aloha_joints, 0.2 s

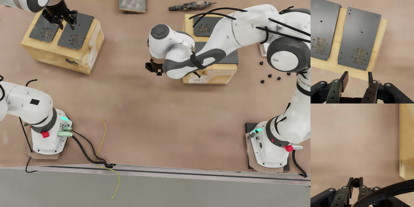R joints 38 30 26 -112 -21 137 77, 274 19 81, 2 -3 -100, 2 -100 3, 16. L joints -12 -30 -3 -147 -2 117 -14, 366 428 299, 0 -1 -100, 2 -100 1, 44. Camera -278 22 1205, 33 1 -94, 5 -100 1
[-0.212, -0.521, -0.059, -2.572, -0.035, 2.050, -0.250, 0.51, 0.670, 0.518, 0.452, -1.962, -0.360, 2.393, 1.350, 0.18]

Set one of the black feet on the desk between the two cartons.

[-0.212, -0.520, -0.059, -2.572, -0.035, 2.050, -0.250, 0.50, 0.702, 0.618, 0.432, -1.920, -0.385, 2.461, 1.372, 0.00]
